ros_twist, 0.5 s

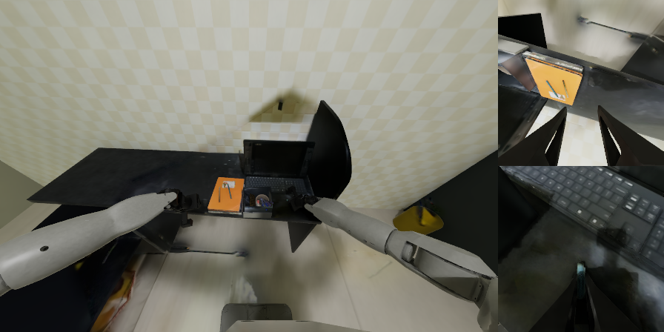R 661 -220 15, 52 31 -80, 52 -85 1, 12. L 534 333 195, 41 -13 -90, -13 97 -20, 49. Base. Camera 156 59 844, 72 0 -70, 0 -100 0

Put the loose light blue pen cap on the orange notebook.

right_twist: {linear: {x: 0.004, y: 0.063, z: 0.202}, angular: {x: -0.01, y: -0.02, z: -0.06}}
right_gripper: {position: 0.000}
left_twist: {linear: {x: 0.000, y: 0.000, z: 0.000}, angular: {x: 0.00, y: 0.00, z: 0.00}}
left_gripper: {position: 0.050}
cmd_vel: {linear: {x: 0.000, y: 0.000}, angular: {z: 0.000}}
